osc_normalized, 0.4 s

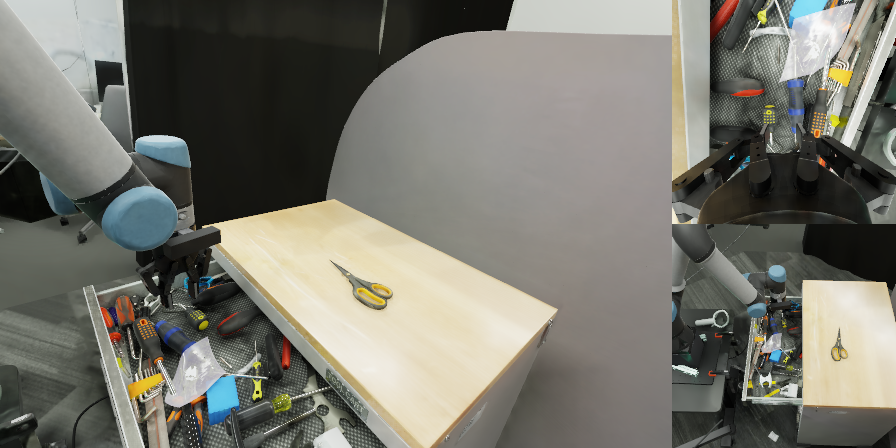R 455 210 -31, 0 0 -100, -97 -22 0, 42. Camera 318 -375 390, 61 68 -41, 77 -64 9

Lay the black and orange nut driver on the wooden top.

[-0.416, -0.163, -0.029, -0.001, 0.002, -0.269, 0.02]
